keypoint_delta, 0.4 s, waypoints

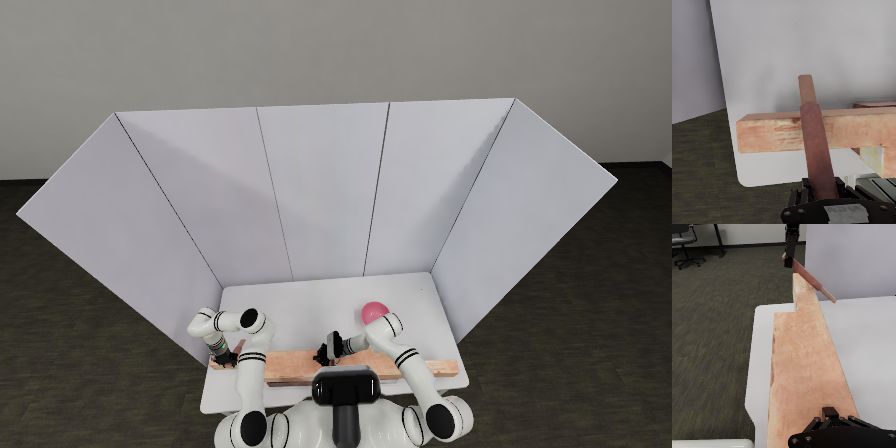R -78 1264 355, -72 70 -2, -3 0 100, 0. L -418 1200 315, 1 99 -14, 100 0 2, 30. Camera 1421, 0 75 66, 100 -1 0

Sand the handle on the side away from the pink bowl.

R502502499502502501502502501 L457499498469500497528499498
